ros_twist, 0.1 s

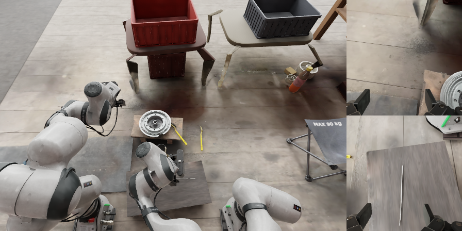R 154 -48 180, 1 -41 -91, -100 -1 -1, 85. L 498 323 291, 41 8 -91, 18 -98 0, 88. Camera -137 -19 1177, 55 0 -84, 1 -100 1

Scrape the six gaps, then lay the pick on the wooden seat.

right_twist: {linear: {x: -0.003, y: 0.015, z: 0.038}, angular: {x: 0.00, y: 0.00, z: 0.00}}
right_gripper: {position: 0.089}
left_twist: {linear: {x: 0.000, y: 0.000, z: 0.000}, angular: {x: 0.00, y: 0.00, z: 0.00}}
left_gripper: {position: 0.089}
